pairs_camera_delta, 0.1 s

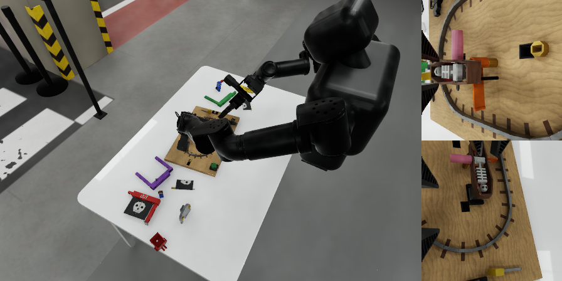R 54 -129 1358, -60 52 60, 38 -48 79, 42. L -60 -79 1338, 22 -4 98, -94 -29 20, 22. Camera 1082, 0 -63 -78

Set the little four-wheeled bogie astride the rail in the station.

R: position x=+15 y=-30 z=+14 rotation rx=+4.0 ry=+3.1 rz=-3.3 grip=+1 | L: position x=-4 y=-2 z=-18 rotation rx=+0.2 ry=+0.1 rz=-0.1 grip=+1
